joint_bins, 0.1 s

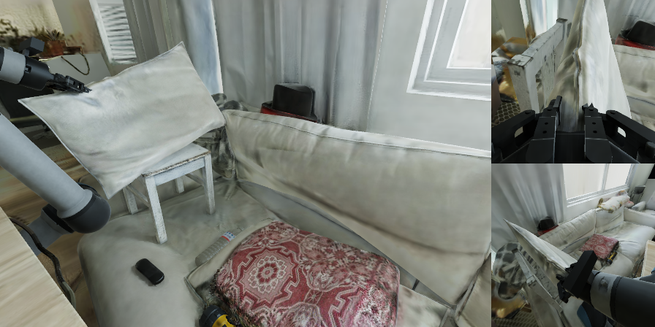R joints -185 -19 -89 -40 -84 -10, 552 109 484, 85 2 -52, 8 -99 10, 21. Camera 245 -738 592, 69 56 -46, 60 -80 -7

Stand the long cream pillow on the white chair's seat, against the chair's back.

126 127 129 131 131 126 1
